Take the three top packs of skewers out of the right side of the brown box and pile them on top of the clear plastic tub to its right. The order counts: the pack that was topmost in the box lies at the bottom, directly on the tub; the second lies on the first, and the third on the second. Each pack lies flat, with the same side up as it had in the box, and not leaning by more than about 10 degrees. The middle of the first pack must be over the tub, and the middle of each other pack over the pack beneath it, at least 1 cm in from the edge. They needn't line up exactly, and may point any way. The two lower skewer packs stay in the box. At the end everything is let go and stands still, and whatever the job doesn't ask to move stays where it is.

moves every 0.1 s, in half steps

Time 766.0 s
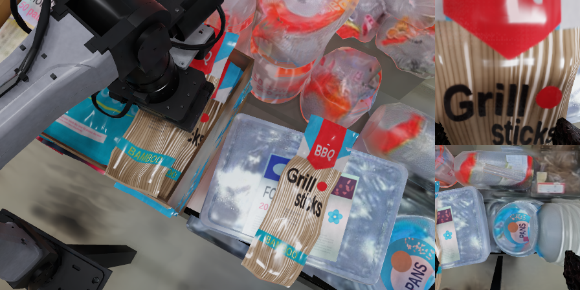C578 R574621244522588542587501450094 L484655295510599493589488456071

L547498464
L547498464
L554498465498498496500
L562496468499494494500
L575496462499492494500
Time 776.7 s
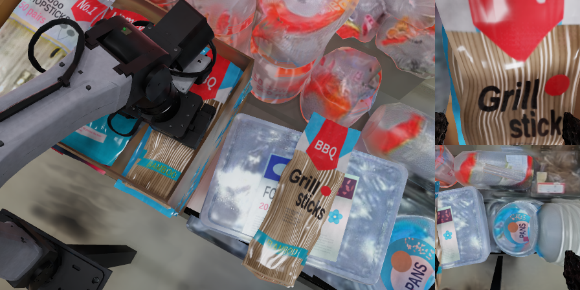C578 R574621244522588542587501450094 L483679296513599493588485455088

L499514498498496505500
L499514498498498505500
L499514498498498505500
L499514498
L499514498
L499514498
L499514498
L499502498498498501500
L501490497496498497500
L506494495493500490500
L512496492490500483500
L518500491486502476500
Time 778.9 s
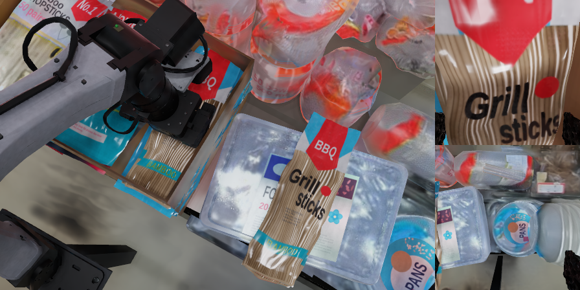C578 R574621244522588542587501450094 L485680295523597487586474457088

L505520493494502492500
L505520493495502494500
L505520493495502494500
L505520493495502494500
L503520492495502494500
L503518492495502494500
L503518492496502495500
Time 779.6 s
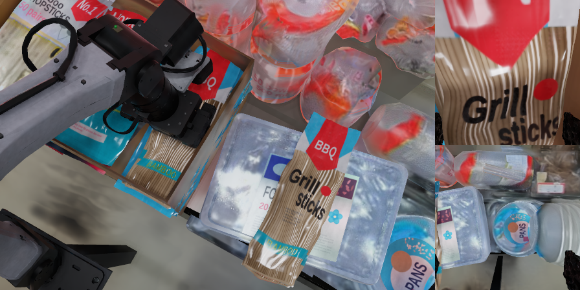C578 R574621244522588542587501450094 L485681295524596487586472456088

L503518492494500496500
L501518493494500496500
L501516493494500496500
L501516493495500498500
L501516493
L501516493494500496500
L501516493494500496500
L501516493495500498500
L497506495496500500500
L494496496497500504500
L494500496
L496502500
L497504499
L497508499
L496510500
L496512500
L496512500
L497512499
L495512498
L495512498
L495512498
L495512498
L495512498
L495512498
L495512498
L495512498
L495512498
L495512498
L495512498
L496512497
L496514497500500504500
L498514496
L498514496501500506500
L496514495500500509500
L496514495501500511500
L496512495503500510500
L496510497503500510500
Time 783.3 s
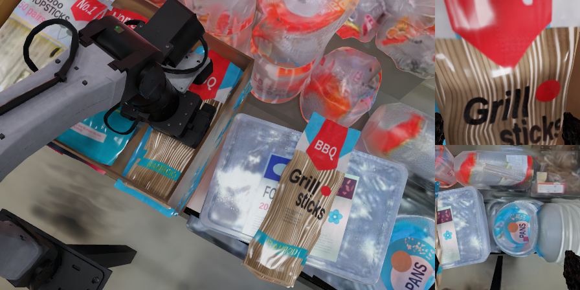C578 R574621244522588542587501450094 L485681295523597488586474456088

L497510499503500510500
L496508497503500510500
L495506498503498512500
L493504499504498513500
L491502500503498516500
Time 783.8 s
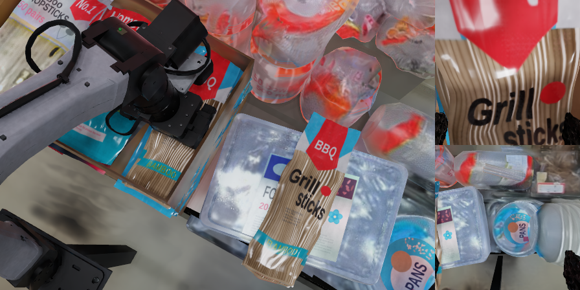C578 R574621244522588542587501450094 L484681295520598490586478455088

L491500500503496516500
L489500501504496518500
L489498501506494517500
L491500500504496513500
L493500499503496510500
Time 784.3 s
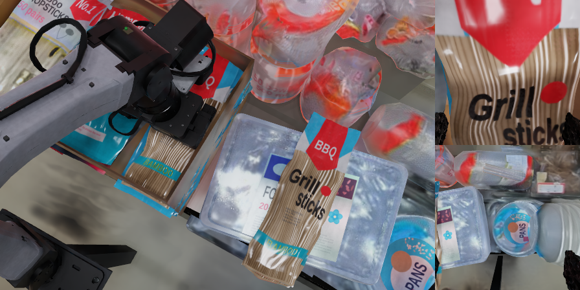C578 R574621244522588542587501450094 L483681296514599492587484454088

L495502498502496508500
L496502497502496508500
L496502497502496508500
L496500497501496506500
L496500497501496506500
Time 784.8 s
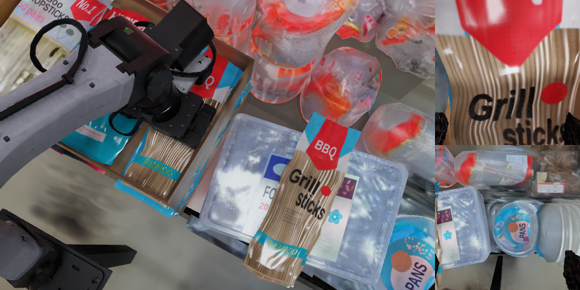C578 R574621244522588542587501450094 L483681296513599492588485455088

L496500497501496506500
L496500497501496506500
hold
hold
hold
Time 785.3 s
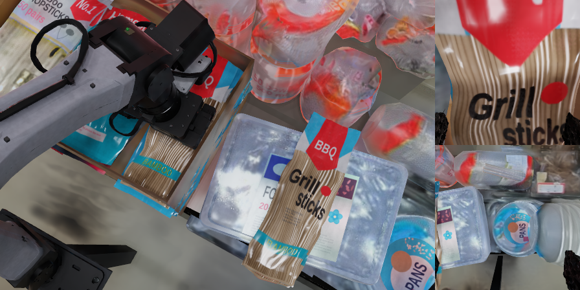C578 R574621244522588542587501450094 L483681296512599493588486455088

hold
L498502496499498503494
L498502496499498503494
L496500497499498503488
L496498500501500502488
L494476501500500500488
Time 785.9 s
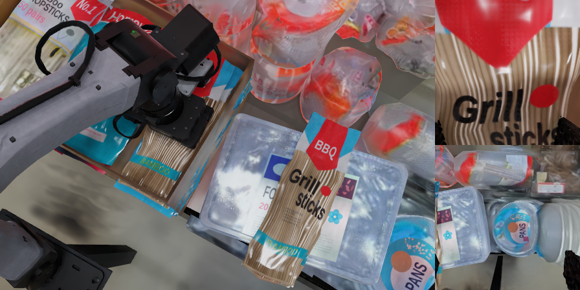C578 R574621244522588542587501450094 L483682295511599492589487456072

L492456502500500500488
L494428501502502499488
L497406504504502498494
L498394501504502498494
L496388495504502498494
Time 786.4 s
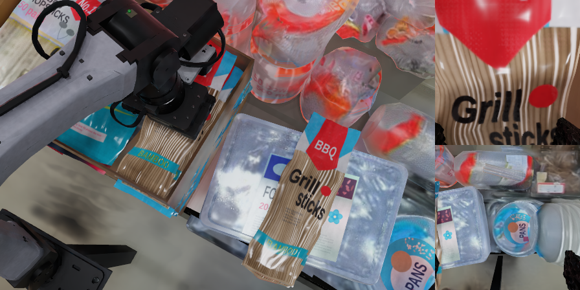C578 R574621244522588542587501450094 L484671296510599492589487456071

L493388490502502499504
L489388487
L487418486
L484450485
L481476485
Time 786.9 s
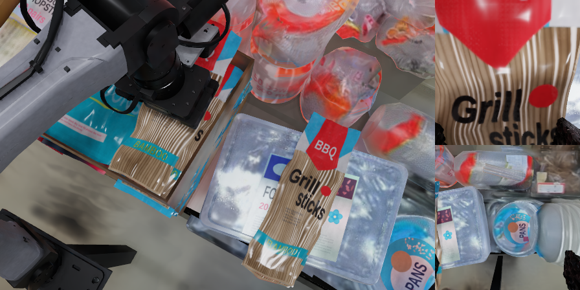C578 R574621244522588542587501450094 L485657296510599492589488456071

L486480489
L491478495
L495480498505500496500
L498480501506500495500
L499482503506500495500
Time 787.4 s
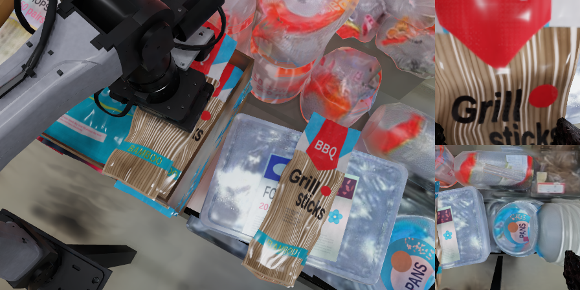C578 R574621244522588542587501450094 L483656295510599492589488456071

L500490504
L502498504
L502502504
L502502504
L502502504
L502502504
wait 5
L525500483
L550498465499502498500
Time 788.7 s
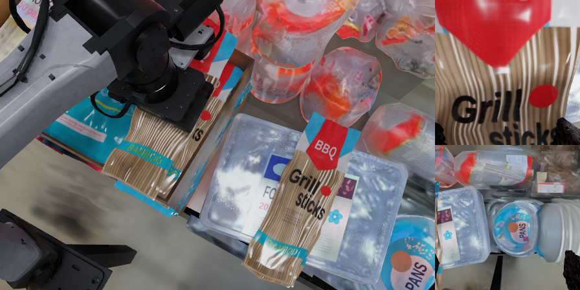C578 R574621244522588542587501450094 L484654294510599493589488455071

L548498466
L554502461496496497500
L561506460495492498500
L572506452494492496500
L560510464495492498500
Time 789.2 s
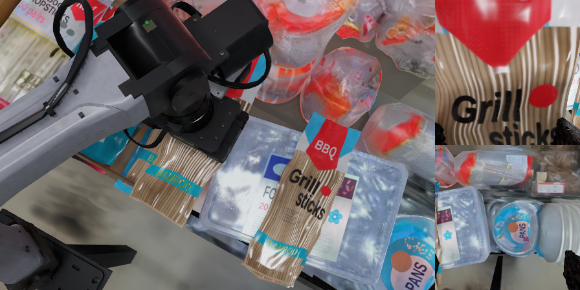C578 R574621244522588542587501450094 L495652284511599493587487452071

L560514467495490498500
L567516468496490500500
L581518461496492500500
L566518466496494500500
L564524471498492501500
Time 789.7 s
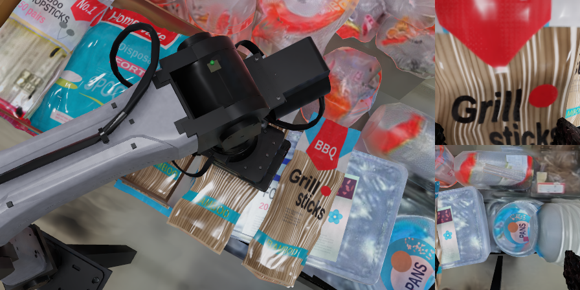C578 R574621244522588542587501450094 L507653277512599492587486452071

L567526472500490504500
L580530468501490506500
L559530471501494506500
L556536473502492508500
L553538477503490510500
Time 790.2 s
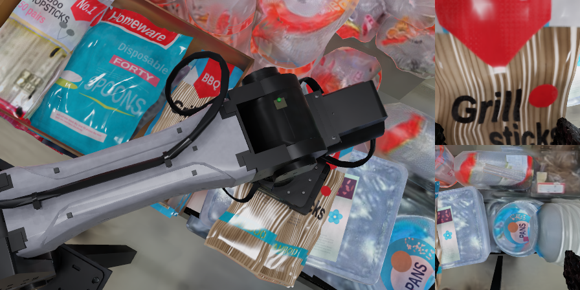C578 R574621244522588542587501450094 L518656271510599493587488452071

L562540477504492509500
L550540474503494510500
L531544481501494511500
L520544490502492508500
L513546496502492508500
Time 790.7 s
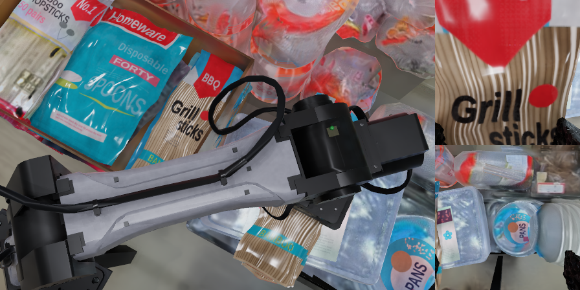C578 R574621244522588542587501450094 L527661267507600495588491454071

L513546496501494506500
L513548494501496506500
L513548494501496506500
L510550493500498509500
L507554492500498509500
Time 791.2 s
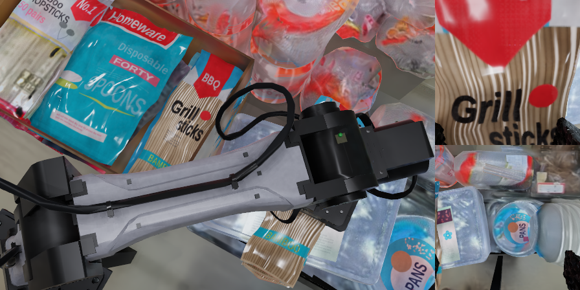C578 R574621244522588542587501450094 L529664267508600496589491455071

L505554491500498509500
L503546492500496509500
L500540496500496509500
L498538496500496509500
L498536496499498507500
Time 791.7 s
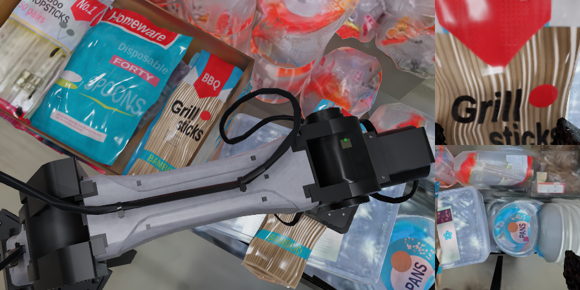C578 R574621244522588542587501450094 L530666266507600496589492455071

L498534496499498507500
L498534496499498507500
L496530497499498507500
L498522496
L499508498
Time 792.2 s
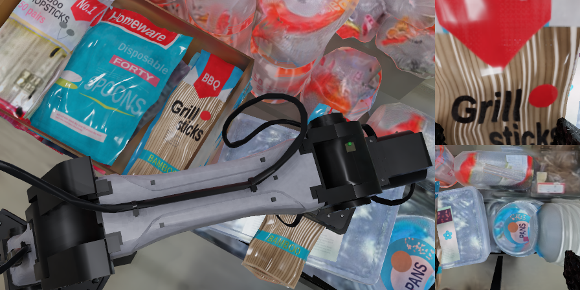C578 R574621244522588542587501450094 L530670266505600495589494456071

hold
hold
hold
L498498501500500500524
L500496500500500500524
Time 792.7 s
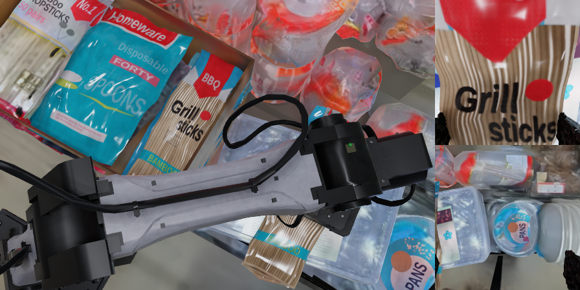C578 R574621244522588542587501450094 L530670266505600496589494456086

L495466503501500497515
L490434503502500495500
L471398509507500481500
L451372515509502469500
L450392511509502473500
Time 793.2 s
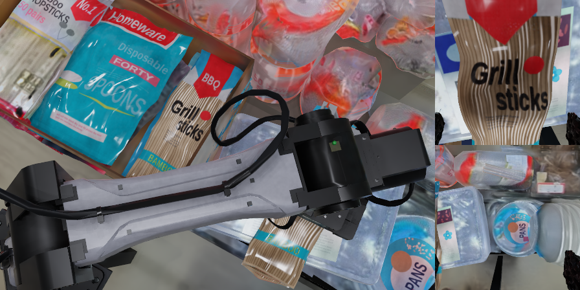C578 R574621244522588542587501450094 L527660266512599498589488456093

L468420511507502479500
L487464511504502489500
L491494509
L491496509
L493494508
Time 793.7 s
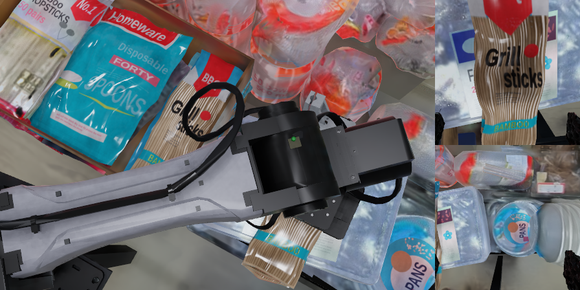C578 R574621244522588542587501450094 L525653266518598500588484455093

L492494506
L495494503
L497492499
L499490498
L499490498
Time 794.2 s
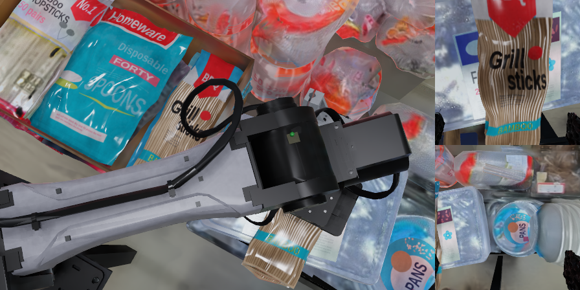C578 R574621244522588542587501450094 L525654267517598500588484454093

L500490500
L500490500
L502492499
L502496499
hold
hold
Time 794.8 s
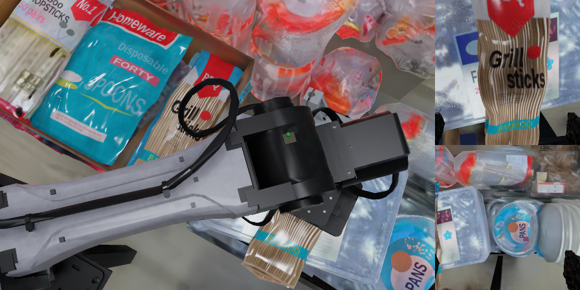C578 R574621244522588542587501450094 L525653267518598500587484454093

hold
hold
hold
hold
hold
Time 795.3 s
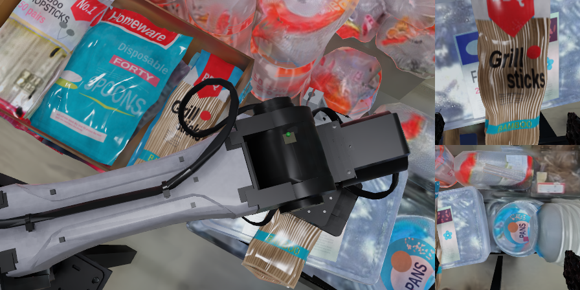C578 R574621244522588542587501450094 L525653267518598500587484454093

hold
hold
hold
hold
hold
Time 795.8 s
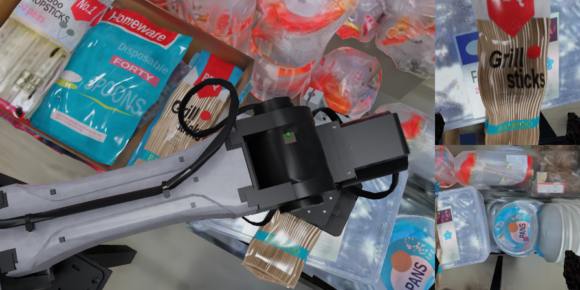C578 R574621244522588542587501450094 L525653267518598500587484454093

done
